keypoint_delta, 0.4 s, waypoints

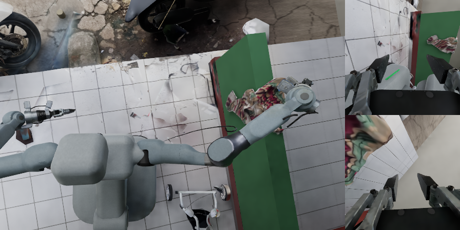R 771 857 184, 67 67 33, 26 -63 74, 39. L -433 1303 73, 89 41 20, 40 -91 8, 71. Camera 1683, 14 99 4, 99 -14 0

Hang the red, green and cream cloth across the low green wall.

R424431497489512470518506463 L500500500502495500498503500
